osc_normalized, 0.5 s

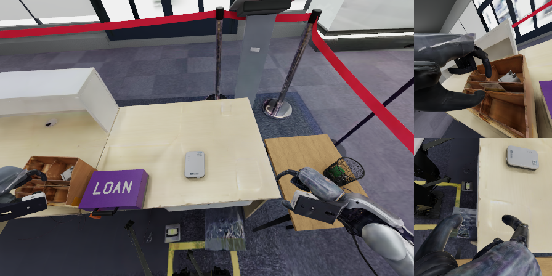R 359 -247 171, 12 58 -80, 98 4 17, 60, tips 73 74 133, 63 152 132, 38 110 68, 21 117 74, -1 120 70. L 408 529 152, 25 -2 -97, -97 5 -25, 31, tips 54 -102 134, 42 -144 136, 17 -116 74, -1 -125 83, -22 -128 77. Camera 227 -33 638, 58 1 -82, -3 -100 -3

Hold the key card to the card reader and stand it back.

[0.000, 0.000, 0.000, 0.000, 0.000, 0.000, -0.22, 0.000, 0.000, 0.000, 0.000, 0.000, 0.000, 0.000, 0.000, 0.000, 0.000, 0.000, 0.000, 0.000, 0.000, 0.000, 0.020, -0.004, -0.075, -0.005, 0.001, -0.001, 0.43, 0.000, 0.000, 0.000, 0.000, 0.000, 0.000, 0.000, 0.000, 0.000, 0.000, 0.000, 0.000, 0.000, 0.000, 0.000]
